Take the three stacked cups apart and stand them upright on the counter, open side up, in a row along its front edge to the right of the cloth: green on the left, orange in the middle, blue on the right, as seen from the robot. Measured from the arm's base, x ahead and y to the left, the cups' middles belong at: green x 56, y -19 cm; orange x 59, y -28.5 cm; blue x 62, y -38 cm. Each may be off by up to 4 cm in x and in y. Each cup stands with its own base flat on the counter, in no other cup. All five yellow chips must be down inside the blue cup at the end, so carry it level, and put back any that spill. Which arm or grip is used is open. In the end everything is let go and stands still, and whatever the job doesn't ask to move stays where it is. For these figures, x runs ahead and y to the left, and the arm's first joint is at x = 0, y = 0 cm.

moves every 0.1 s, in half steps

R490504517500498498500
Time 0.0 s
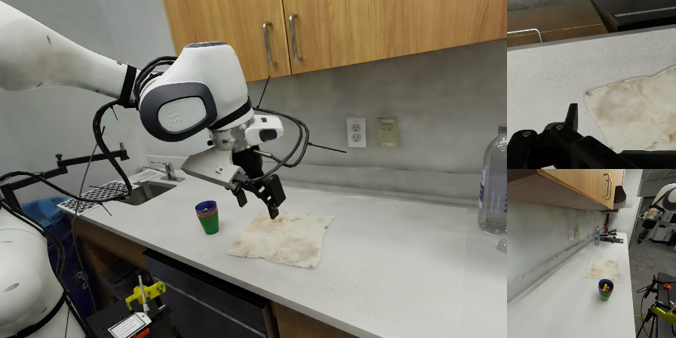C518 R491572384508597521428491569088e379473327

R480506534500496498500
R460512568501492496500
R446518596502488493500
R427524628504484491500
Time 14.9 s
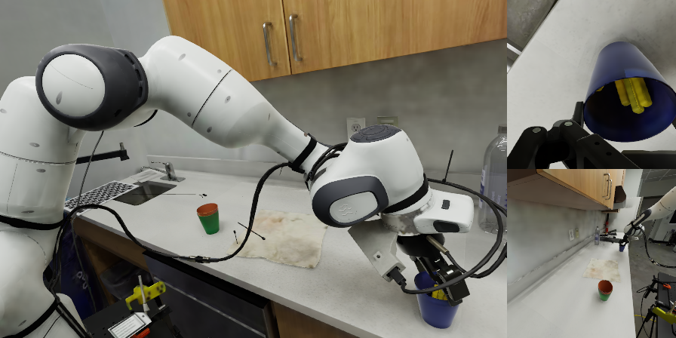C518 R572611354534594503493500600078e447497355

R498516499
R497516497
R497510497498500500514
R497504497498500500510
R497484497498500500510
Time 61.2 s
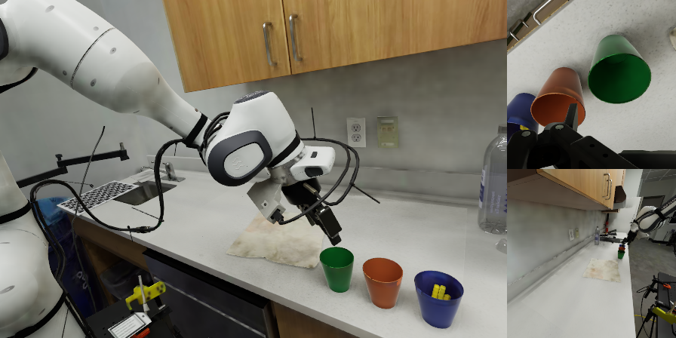C518 R527592383533594510471500596088e408474348

done
